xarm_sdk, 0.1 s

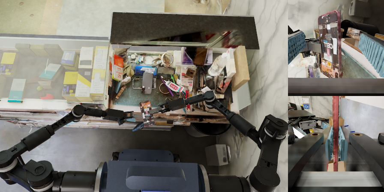R 380 -19 133, -23 92 -32, 7 -31 -95, 8. L 333 65 141, -1 -90 -44, -6 44 -90, 79. Camera 79 39 1330, 32 0 -95, 3 -100 1
right.set_servo_cartesian([380.0, -18.7, 133.1, -108.4, 0.2, 13.7])
right.set_gripper_position(82)
left.set_servo_cartesian([332.9, 65.5, 140.8, -116.2, -3.4, -179.2])
left.set_gripper_position(800)

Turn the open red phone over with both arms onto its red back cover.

right.set_servo_cartesian([379.9, -18.8, 133.1, -108.4, 0.1, 13.7])
right.set_gripper_position(0)
left.set_servo_cartesian([340.0, 75.7, 130.5, -102.2, -4.4, -176.8])
left.set_gripper_position(824)
